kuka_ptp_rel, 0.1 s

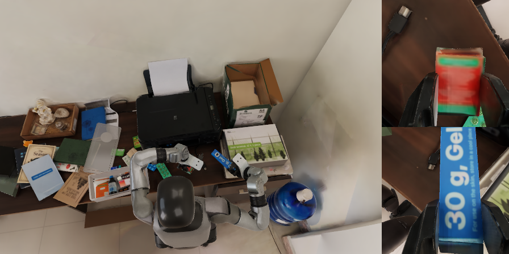R joints 9 -55 -41 -33 21 61 72, 212 -242 149, 52 48 -71, 68 -74 -1, 31. L joints -107 28 -92 1 -43 40 -57, 238 -41 102, -12 -17 -98, -84 54 0, 31. Camera -158 -34 1131, 52 -3 -85, -6 -100 0

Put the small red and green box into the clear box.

R: GRIP(0.0)
L: PTP_REL {A1 -0.16, A2 0.45, A3 -0.31, A4 -0.29, A5 0.15, A6 0.22, A7 -0.06}
L: GRIP(24.1)
